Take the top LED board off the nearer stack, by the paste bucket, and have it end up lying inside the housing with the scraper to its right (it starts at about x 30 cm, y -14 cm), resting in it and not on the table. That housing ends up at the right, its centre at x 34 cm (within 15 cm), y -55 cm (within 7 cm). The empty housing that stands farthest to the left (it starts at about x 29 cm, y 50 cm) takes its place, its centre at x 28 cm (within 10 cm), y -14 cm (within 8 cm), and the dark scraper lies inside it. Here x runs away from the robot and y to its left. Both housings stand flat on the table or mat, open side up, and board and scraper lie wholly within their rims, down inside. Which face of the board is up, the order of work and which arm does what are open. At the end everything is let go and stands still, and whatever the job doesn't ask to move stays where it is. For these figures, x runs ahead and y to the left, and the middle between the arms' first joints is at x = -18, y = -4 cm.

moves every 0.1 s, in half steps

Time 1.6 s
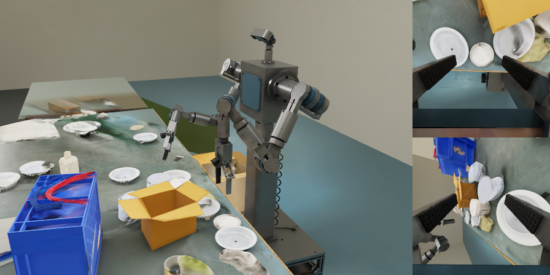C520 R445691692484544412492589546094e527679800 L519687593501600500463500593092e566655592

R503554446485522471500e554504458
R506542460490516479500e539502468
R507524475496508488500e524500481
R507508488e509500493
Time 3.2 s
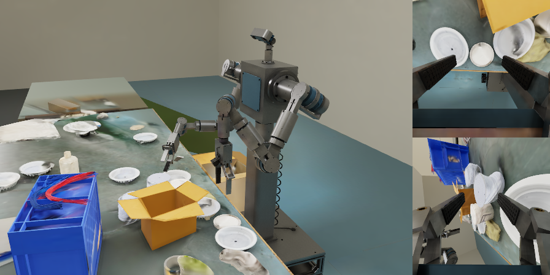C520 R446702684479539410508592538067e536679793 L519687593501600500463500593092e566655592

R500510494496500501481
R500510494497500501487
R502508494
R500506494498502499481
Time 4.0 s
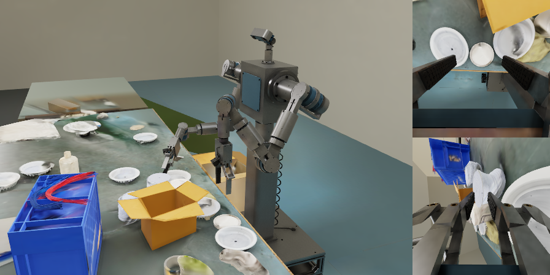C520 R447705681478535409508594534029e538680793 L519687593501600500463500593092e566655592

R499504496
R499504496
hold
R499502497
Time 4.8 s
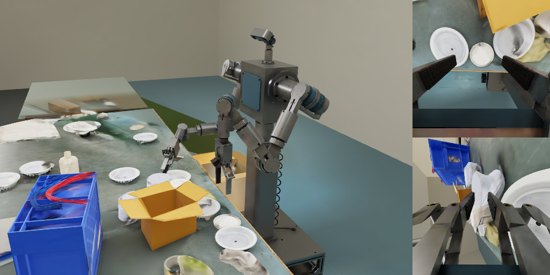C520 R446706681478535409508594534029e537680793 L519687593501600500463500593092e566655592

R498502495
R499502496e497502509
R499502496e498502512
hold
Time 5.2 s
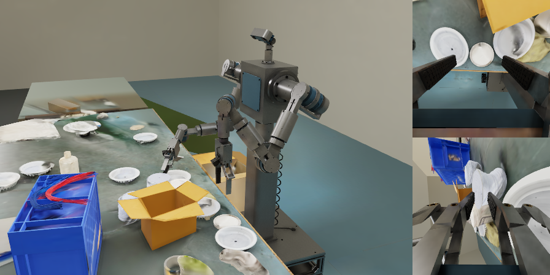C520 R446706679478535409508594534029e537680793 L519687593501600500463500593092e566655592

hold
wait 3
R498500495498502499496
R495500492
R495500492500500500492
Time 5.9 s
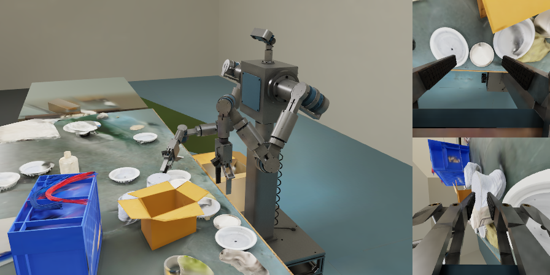C520 R445706679477535409509594534025e536679793 L519687593501600500463500593092e566655592

R495500490500500500495
R496500494500500500477
R499500497500500500479
R500500500499500502490
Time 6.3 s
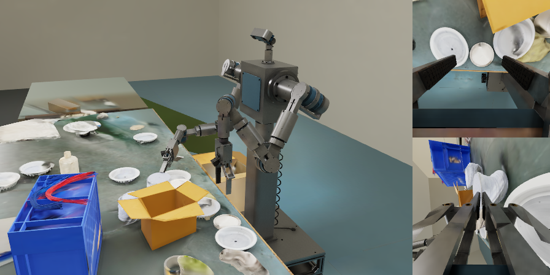C520 R444706677477534409508594533004e535679792 L519687593501600500463500593092e566655592

hold
hold
hold
R501488503497500501497
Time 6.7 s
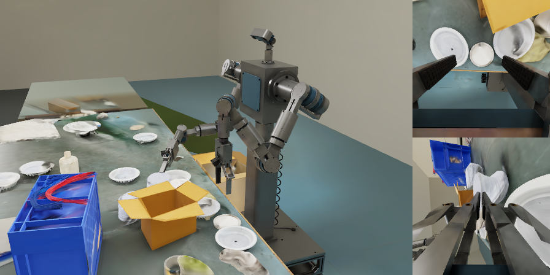C520 R444706678477534409508594533004e536679792 L519687593501600500463500593092e566655592

R501478504493500502497
R502474505491500501497
R502472505491500501497
R501472504490500503498
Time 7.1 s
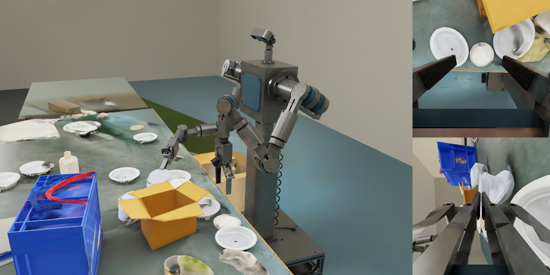C520 R444701678477528407507596527002e537680793 L519687593501600500463500593092e566655592

R500474506490500503498
R502474507490500503499e502504511
R502472505490500503499e502504511
R501486504
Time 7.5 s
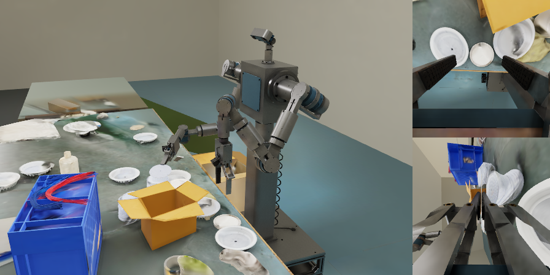C520 R445695679477521405505598521002e538680794 L519687593501600500463500593092e566655592

R499496502
hold
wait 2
R507496509500498500499e504500501
R526488533504494499499e518502504
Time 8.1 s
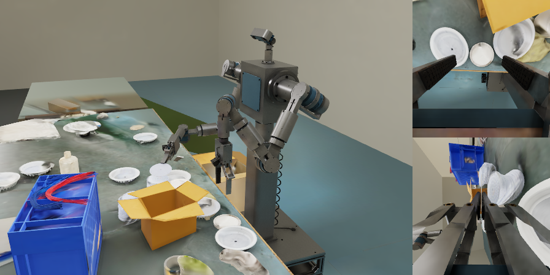C520 R446694681478521405505598521002e539680795 L519687593501600500463500593092e566655592

R546490568513492500499e533504508
R556504599522492499499e545504510
R556524616527496495499e545502510
R547532611526500492499e541502511
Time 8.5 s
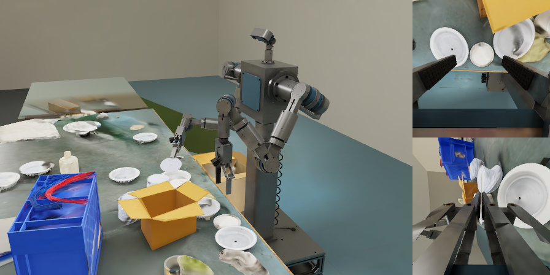C520 R457695702482537409505593536002e547681797 L519687593501600500463500593092e566655592

R531528577519502494499e527500508
R514512533508502496499e512500502
R504502506
hold
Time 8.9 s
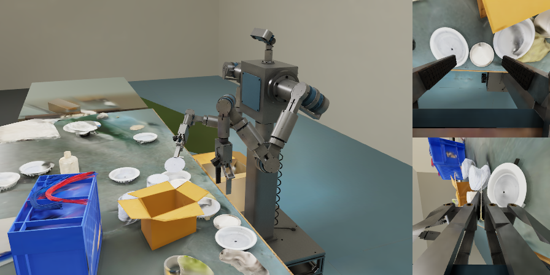C520 R460698709482543411508590542002e550681797 L519687593501600500463500593092e566655592

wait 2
R501510498
R501520498
R503526499
R501524498
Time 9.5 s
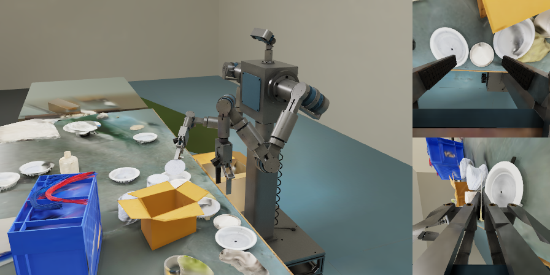C520 R460702709482543411508590542002e551681798 L519687593501600500463500593092e566655592

R501524498
R501524498e503502514
R503524499e503502516
R503524499
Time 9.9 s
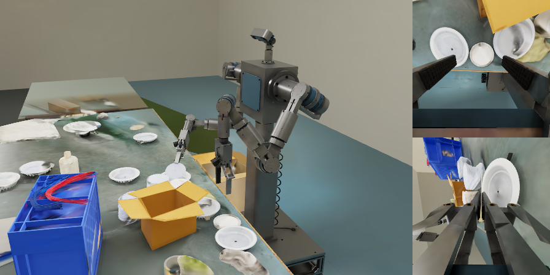C520 R461707708482542411508591541002e552681799 L519687593501600500463500593092e566655592

R501526498
R500526500
R500524500
R500524500
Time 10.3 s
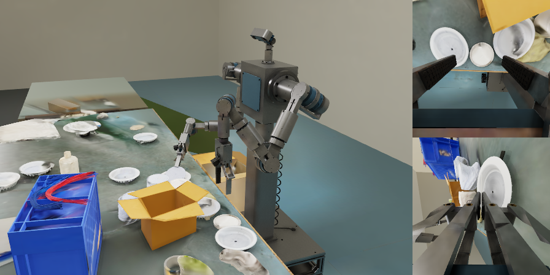C520 R461712708483542411508591542002e553681799 L519687593501600500463500593092e566655592

R500520500
R500516500
R500514500500500500514
R500514500500500500507
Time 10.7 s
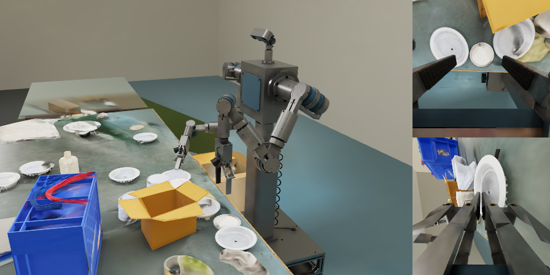C520 R461715707483542411508591541006e553681800 L519687593501600500463500593092e566655592

R500512500500500500511
R500512500500500500505
R500502511
R503492522e503504522
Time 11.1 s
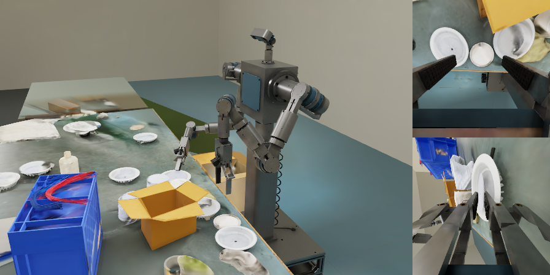C520 R461717709483542411508591541013e553681800 L519687593501600500463500593092e566655592

R503492527509498499500
R504494525515496499500
R500496513510498502500
R499500515520496499507
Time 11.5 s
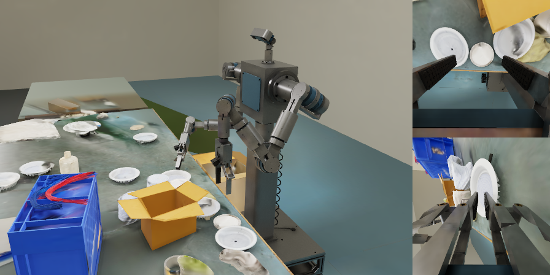C520 R462716713485550415509587549014e551682804 L519687593501600500463500593092e566655592

R499500521532494495507
R495496515522496499505
R495498513519496501506
R498500516525494496505
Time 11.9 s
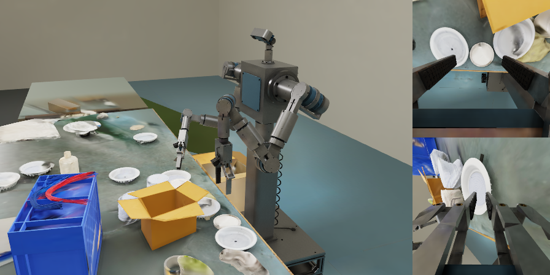C520 R462716716490565425509576564021e542682804 L519687593501600500463500593092e566655592

R495496515524494498500
R495498513526494499505
R497500514527494497505
R495498513524494498500
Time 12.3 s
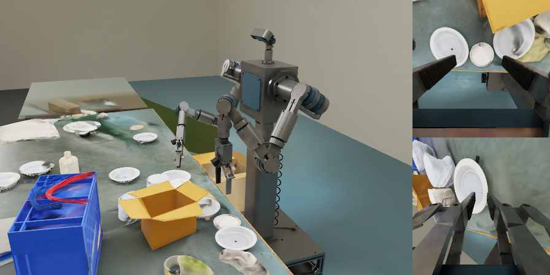C520 R461715719494578437508563577025e531680801 L519687593501600500463500593092e566655592

R496504505515496501500
R498508499
R500510500503500499500
R498508499
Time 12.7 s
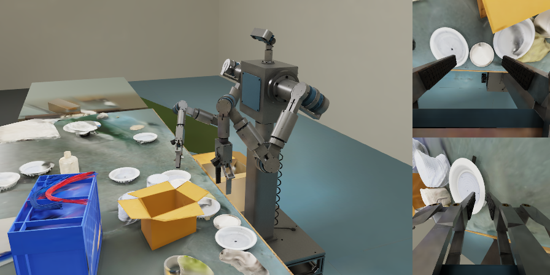C520 R461717719495581441507559580025e528679800 L519687593501600500463500593092e566655592

R498506499504500499500
R498504499
R499504497
R501504498
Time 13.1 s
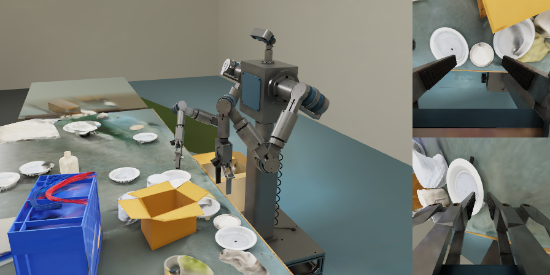C520 R461718720495582443507557582025e527679800 L519687593501600500463500593092e566655592

R501504498
R499504497
R499504497
R499504497
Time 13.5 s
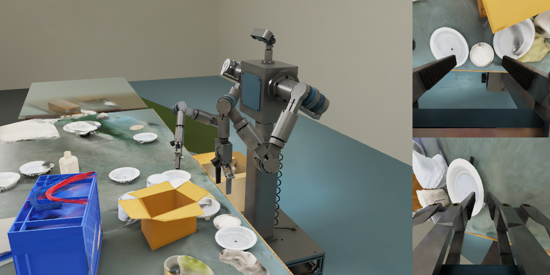C520 R460718719495582443507557582025e527679800 L519687593501600500463500593092e566655592

R499504497
R501506498
R499504497
R499504497
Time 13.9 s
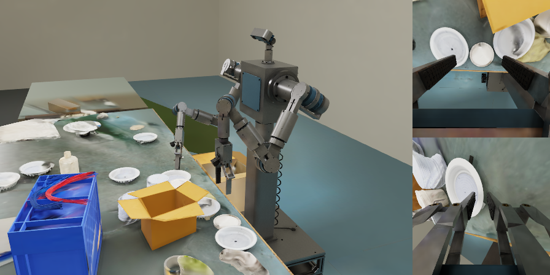C520 R460719719495582443508557582025e528679800 L519687593501600500463500593092e566655592

R501504498
R501504498
hold
hold
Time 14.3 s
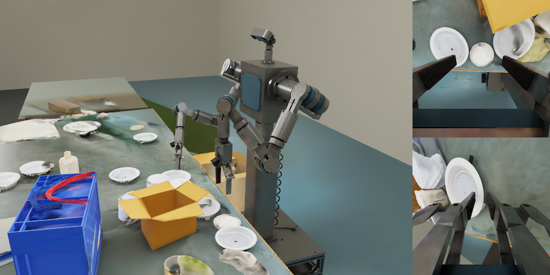C520 R460720718495582443508557582025e528679800 L519687593501600500463500593092e566655592

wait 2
R499506497
R498514493
R501518492500500500496
R501516492
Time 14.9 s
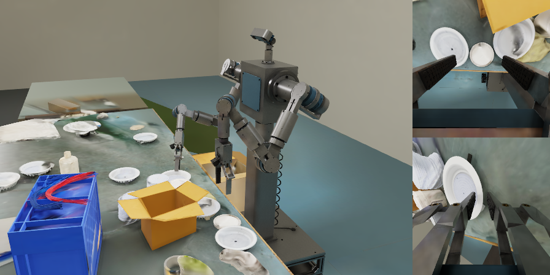C520 R460723717495582443507557582024e529679799 L519687593501600500463500593092e566655592

R499510496500500500475
R499502497500500500478
R500500500500500500489
R500500500500500500490
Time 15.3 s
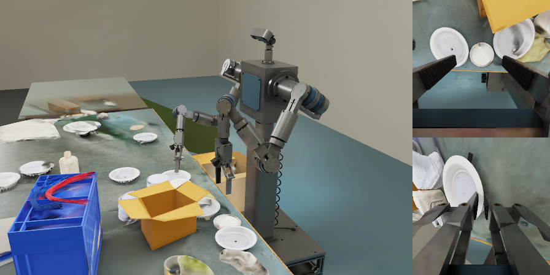C520 R460723716494582442507558581011e529679799 L519687593501600500463500593092e566655592

R500500500500500500490
R500490500498500499490
R500480500496500501490
R502476501494500500490
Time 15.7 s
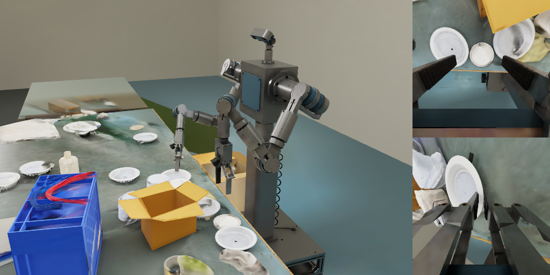C520 R460721716495581441507559580010e529679799 L519687593501600500463500593092e566655592

R500474500494500500491
R501474498494500500491
R501474498493500502491
R500472500493500502491
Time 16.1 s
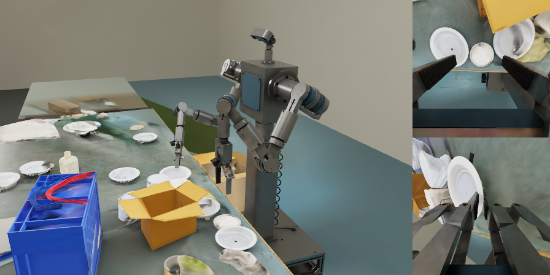C520 R461716716494578438507563578010e529679799 L519687593501600500463500593092e566655592

R500474500
R499484497
R499494497
hold
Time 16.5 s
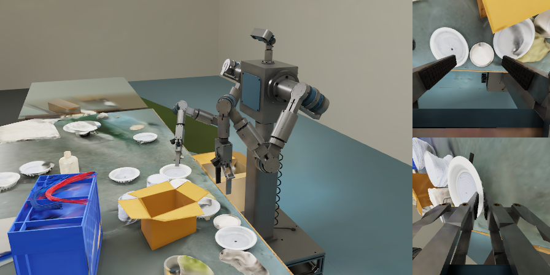C520 R461714716495578437507563577010e529679800 L519687593501600500463500593092e566655592

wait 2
R492500510498504499491e504502506
R470502540496514499491e510504514
R440504583495528496491e515504524
R418508626496542494491e517506534
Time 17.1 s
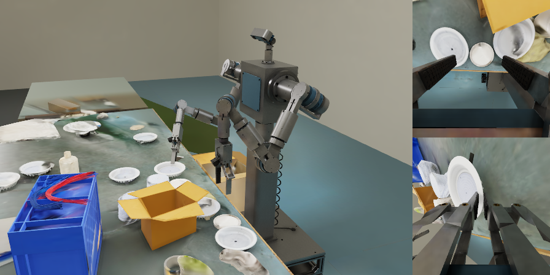C520 R452714728487576436519565573010e531680803 L519687593501600500463500593092e566655592

R408512665496550494491e523506542
R410514699498556495491e526506550
R420514724501558498491e530504553
R437510732503556499491e530502553
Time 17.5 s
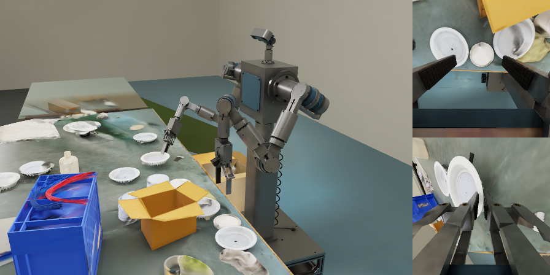C520 R434716771464576446549565558010e536681813 L519687593501600500463500593092e566655592

R454504726504552499491e526500552
R471498702506546502491e522498544
R485494658506534502491e520498533
R497496597504520501491e511498521
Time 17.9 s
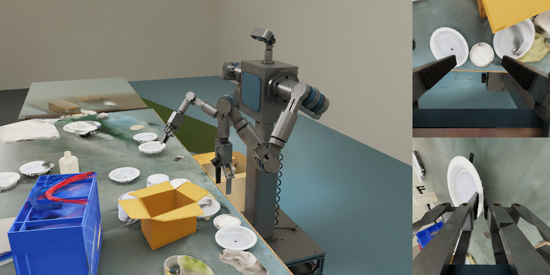C520 R429716809450577461563564544010e540681821 L519687593501600500463500593092e566655592

R500496536502508501491e505500508
R500498506
hold
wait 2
R500510500
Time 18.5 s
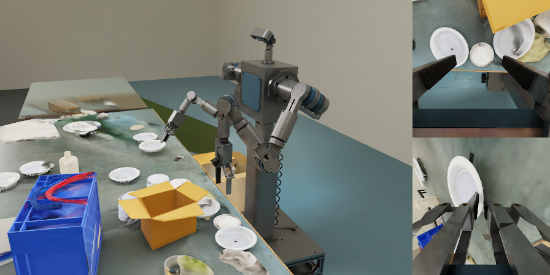C520 R429716812449577463564563543010e541681822 L519687593501600500463500593092e566655592

R500522500
R500522500
R500522500
R500518500
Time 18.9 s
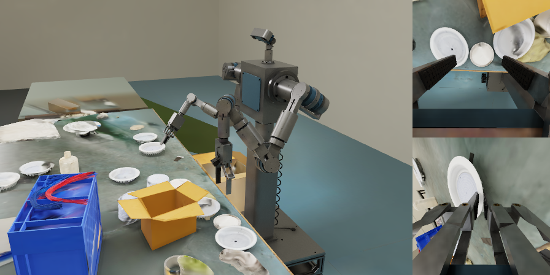C520 R429720812448577463564563543010e542681822 L519687593501600500463500593092e566655592

R500512500
R500506500500500500514
R500502500500500500512
R500500500500500500511
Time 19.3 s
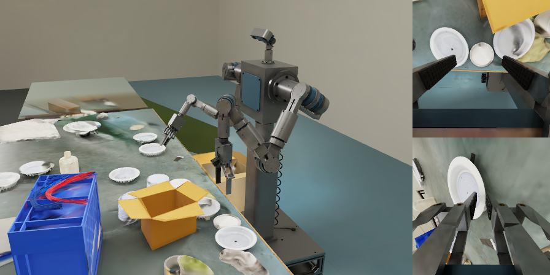C520 R428721812448577463564564543019e543681821 L519687593501600500463500593092e566655592

hold
hold
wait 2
R505492504
R512484509
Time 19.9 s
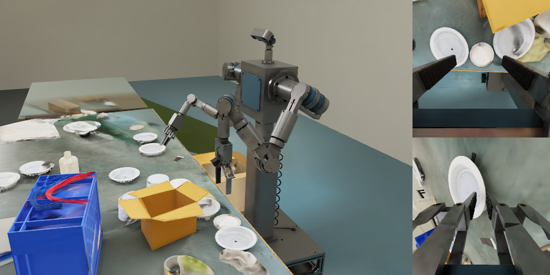C520 R429720812448577463564564543020e543681822 L519687593501600500463500593092e566655592

R514482509500500500507
R512482509500500500507
R508478507500500500510
R507476505500500500507
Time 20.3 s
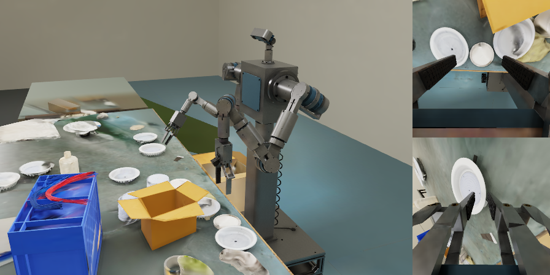C520 R432716813448577463564564543029e543681823 L519687593501600500463500593092e566655592

R505476504500500500511
R501476503500500500508
R502476501500500500511
R502476501499500502507
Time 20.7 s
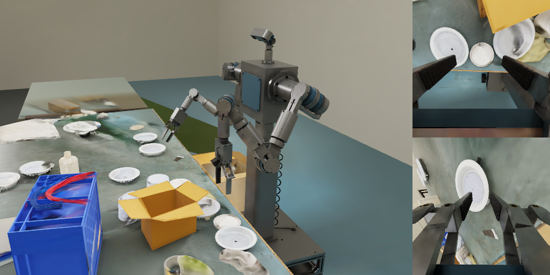C520 R432711814448577463564564543040e541680824 L519687593501600500463500593092e566655592

R501474503499498502511
R501474503500500500508
R499474502500500500511
R500476500500500500507
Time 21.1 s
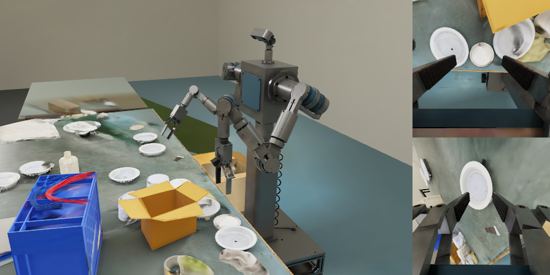C520 R433706814448577462564564543052e539680826 L519687593501600500463500593092e566655592

R500486500500500500505
R500496500
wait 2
L500502500e502502501
L501508498506496502500e508506503
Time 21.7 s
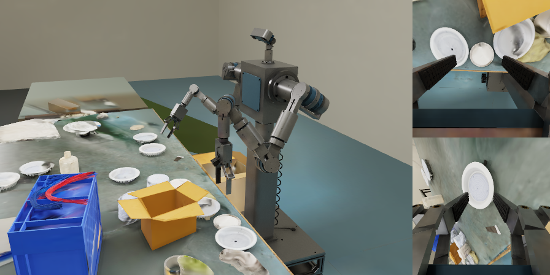C520 R432705814448577462564564543054e538680826 L519687593501600501462500593092e567656592

L503514497511492504500e516514504
L504520495517486506500e523518506
L505524491521484508500e529524508
L507528486522480510500e534528512
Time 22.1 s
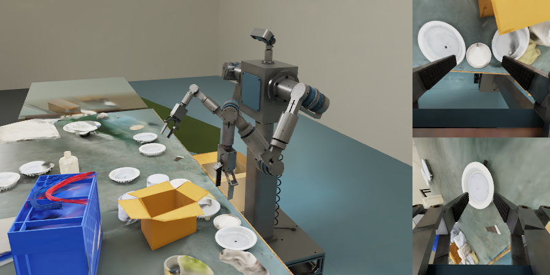C520 R432705814448577462564564543054e538680826 L519691591495599513453486587092e572660594

L510532478523476513500e539530514
L515536471523472513500e545532516
L521538465522468515500e546532519
L528538459522466516500e549532524
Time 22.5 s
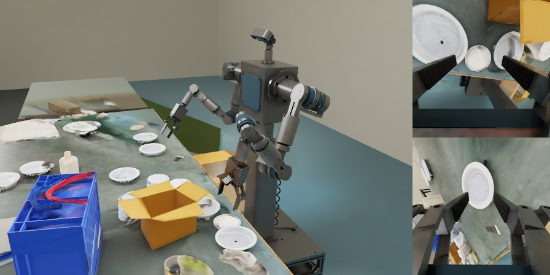C520 R432705814448577462564564543054e538680826 L523698584480594526439467572092e581666598

L535540451520464516500e551530525
L543540447516464514500e550528527
L551540442513464516500e550526527
L558540440510462514500e547524528
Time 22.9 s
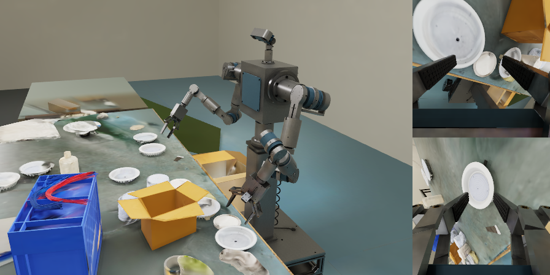C520 R432705814448577462564564543054e538680826 L532706572461588529427452549092e591672603

L564538440507462511500e545520529
L567534444505466510500e542518526
L567528450503470510500e536514524
L563524457502472507500e530512522
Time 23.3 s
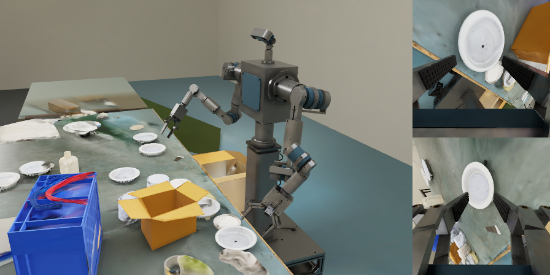C520 R432705814448577462564564543054e538680826 L546713561449583521422445529092e599675608

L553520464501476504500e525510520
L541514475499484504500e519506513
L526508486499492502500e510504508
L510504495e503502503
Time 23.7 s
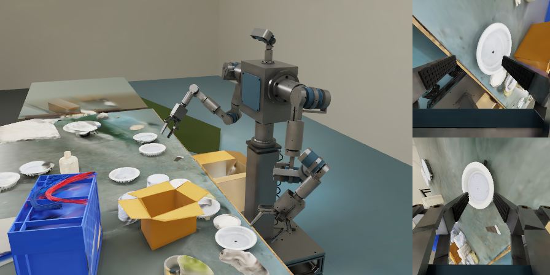C520 R432705814448577462564564543054e538680826 L553715557445582515421443521092e602677611

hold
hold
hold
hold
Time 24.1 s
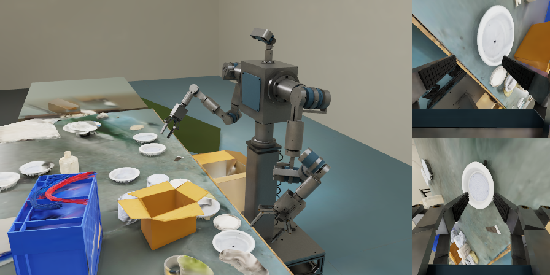C520 R432705814448577462564564543054e538680826 L553715557445582515421443521092e602677611

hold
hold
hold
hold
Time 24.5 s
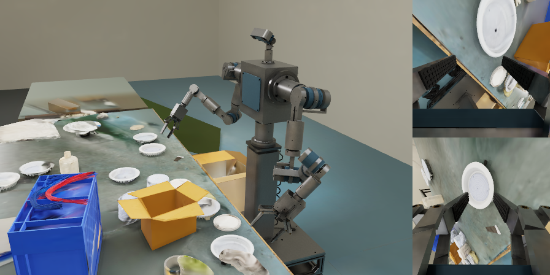C520 R432705814448577462564564543054e538680826 L553715557445582515421443521092e602677611

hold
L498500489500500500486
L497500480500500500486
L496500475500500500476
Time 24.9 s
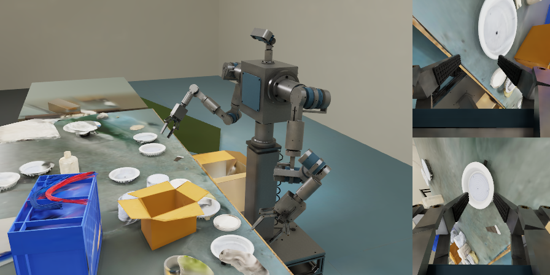C520 R432705814448577462564564543054e538680826 L553716554445582515420443521076e603676609

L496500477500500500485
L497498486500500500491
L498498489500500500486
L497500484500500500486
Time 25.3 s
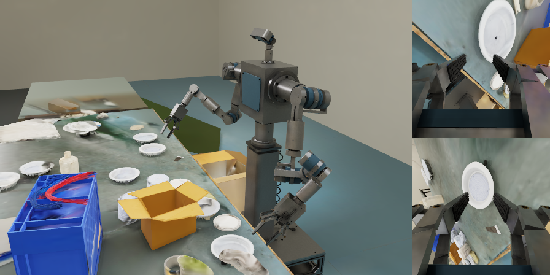C520 R432705814448577462564564543054e538680826 L552716551445582515420443521054e603675606

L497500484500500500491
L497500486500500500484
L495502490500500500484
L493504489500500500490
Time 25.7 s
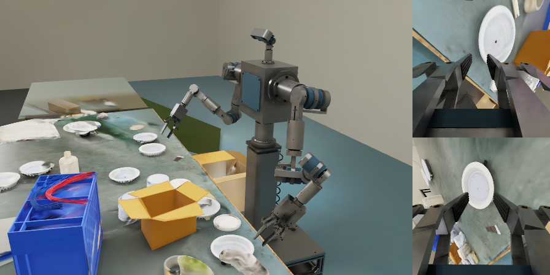C520 R432705814448577462564564543054e538680826 L551716548445582515420443521033e603674604

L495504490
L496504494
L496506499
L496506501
